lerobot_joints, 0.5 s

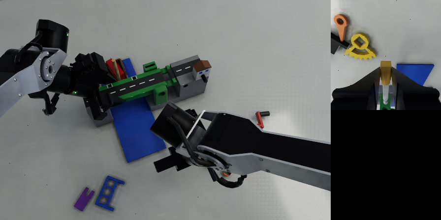R joints 45 96 57 -38 9 34, 253 -80 70, 26 5 -96, -17 98 1, 18. L joints -17 125 94 -38 34 56, 430 48 89, 10 -62 -78, 99 16 0, 54. Camera 109 2 636, 41 -9 -91, -22 -98 0
{"right_j1.pos": 45.0, "right_j2.pos": 95.9, "right_j3.pos": 56.9, "right_j4.pos": -37.8, "right_j5.pos": 8.8, "right_j6.pos": 33.6, "right_grip.pos": 20, "left_j1.pos": -17.3, "left_j2.pos": 125.4, "left_j3.pos": 93.7, "left_j4.pos": -38.1, "left_j5.pos": 34.5, "left_j6.pos": 56.2, "left_grip.pos": 62}

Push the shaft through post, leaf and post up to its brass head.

{"right_j1.pos": 43.2, "right_j2.pos": 99.2, "right_j3.pos": 61.7, "right_j4.pos": -38.8, "right_j5.pos": 9.0, "right_j6.pos": 32.5, "right_grip.pos": 0, "left_j1.pos": -17.3, "left_j2.pos": 125.4, "left_j3.pos": 93.7, "left_j4.pos": -38.1, "left_j5.pos": 34.5, "left_j6.pos": 56.2, "left_grip.pos": 16}
